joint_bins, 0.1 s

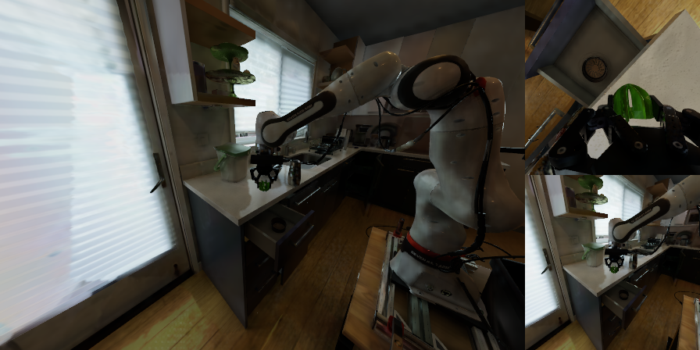R joints 23 16 -10 -106 3 122 60, 607 154 95, 0 1 -100, 75 66 0, 57. Camera 159 659 413, 63 -69 -36, -74 -68 1

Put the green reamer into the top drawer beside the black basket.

129 125 128 122 128 131 129 50
